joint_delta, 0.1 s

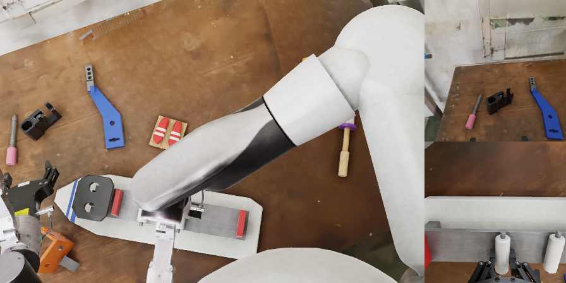R joints 98 13 -115 -106 18 35 61, 284 10 90, 1 -1 -100, 58 81 -1, 20. L joints 4 26 3 -124 -38 59 17, 465 238 155, 81 -11 -58, -14 -99 -1, 69. Camera 154 5 979, 25 -12 -96, -44 -90 0

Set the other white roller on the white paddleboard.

R499497497510502492504480
